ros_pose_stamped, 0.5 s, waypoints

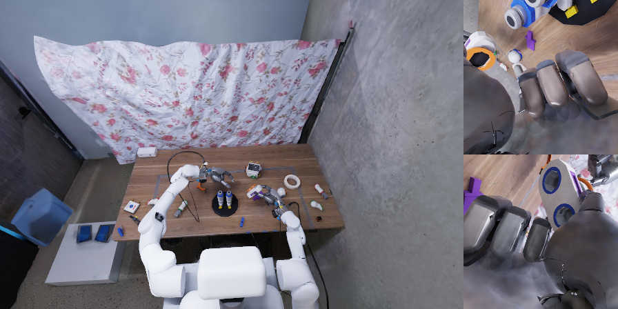R 498 -187 198, 38 91 -19, -77 42 49, 53, tips -50 -124 238, -52 -191 243, -20 -140 138, -1 -142 133, 16 -149 128. L 549 -18 208, -64 -50 -58, 76 -35 -54, 71, tips -95 123 213, -96 208 218, -43 152 124, -25 150 119, -8 162 111. Camera -118 13 1284, 65 -4 -76, -6 -100 1
right_pose: {position: {x: 0.4980, y: -0.1872, z: 0.1978}, orientation: {x: -0.249, y: 0.730, z: 0.478, w: 0.421}}
right_gripper: {position: 0.0533}
right_thumb: {thumb_x: -0.0505, thumb_y: -0.1243, thumb_z: 0.2383}
right_index: {index_x: -0.0519, index_y: -0.1911, index_z: 0.2433}
right_middle: {middle_x: -0.0196, middle_y: -0.1400, middle_z: 0.1380}
right_ring: {ring_x: -0.0009, ring_y: -0.1418, ring_z: 0.1332}
right_little: {little_x: 0.0161, little_y: -0.1493, little_z: 0.1280}
left_pose: {position: {x: 0.5487, y: -0.0178, z: 0.2079}, orientation: {x: -0.682, y: -0.571, z: 0.456, w: 0.016}}
left_gripper: {position: 0.0708}
left_thumb: {thumb_x: -0.0950, thumb_y: 0.1226, thumb_z: 0.2130}
left_index: {index_x: -0.0958, index_y: 0.2084, index_z: 0.2181}
left_middle: {middle_x: -0.0428, middle_y: 0.1524, middle_z: 0.1240}
left_ring: {ring_x: -0.0250, ring_y: 0.1500, ring_z: 0.1186}
left_little: {little_x: -0.0085, little_y: 0.1617, little_z: 0.1114}

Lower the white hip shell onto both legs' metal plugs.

right_pose: {position: {x: 0.4907, y: -0.1968, z: 0.2045}, orientation: {x: -0.196, y: 0.726, z: 0.501, w: 0.428}}
right_gripper: {position: 0.0113}
right_thumb: {thumb_x: -0.0506, thumb_y: -0.1240, thumb_z: 0.2383}
right_index: {index_x: -0.0520, index_y: -0.1912, index_z: 0.2434}
left_pose: {position: {x: 0.5425, y: -0.0879, z: 0.2123}, orientation: {x: -0.676, y: -0.551, z: 0.488, w: 0.017}}
left_gripper: {position: 0.0732}
left_thumb: {thumb_x: -0.0947, thumb_y: 0.1232, thumb_z: 0.2131}
left_index: {index_x: -0.0954, index_y: 0.2076, index_z: 0.2182}
left_middle: {middle_x: -0.0428, middle_y: 0.1524, middle_z: 0.1241}
